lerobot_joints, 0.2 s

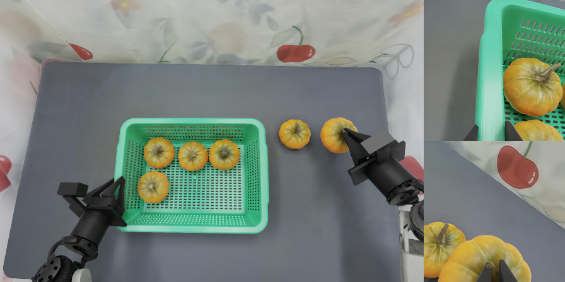R joints 17 -7 2 122 28 -32 37, 503 -153 155, 80 35 -49, 53 -80 29, 6. L joints -36 10 18 -124 28 37 10, 387 345 102, 83 -14 -54, 1 -96 27, 17. Camera 362 110 672, 22 4 -97, 4 -100 -3
{"right_j1.pos": 17.2, "right_j2.pos": -6.7, "right_j3.pos": 1.9, "right_j4.pos": 121.7, "right_j5.pos": 27.8, "right_j6.pos": -32.0, "right_j7.pos": 36.8, "right_grip.pos": 7, "left_j1.pos": -36.0, "left_j2.pos": 9.7, "left_j3.pos": 18.2, "left_j4.pos": -124.0, "left_j5.pos": 27.5, "left_j6.pos": 37.1, "left_j7.pos": 10.5, "left_grip.pos": 19}

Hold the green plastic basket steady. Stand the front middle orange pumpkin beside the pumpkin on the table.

{"right_j1.pos": 16.8, "right_j2.pos": -5.8, "right_j3.pos": -0.1, "right_j4.pos": 120.2, "right_j5.pos": 28.2, "right_j6.pos": -31.7, "right_j7.pos": 34.4, "right_grip.pos": 0, "left_j1.pos": -36.0, "left_j2.pos": 9.7, "left_j3.pos": 18.2, "left_j4.pos": -124.0, "left_j5.pos": 27.5, "left_j6.pos": 37.1, "left_j7.pos": 10.5, "left_grip.pos": 13}
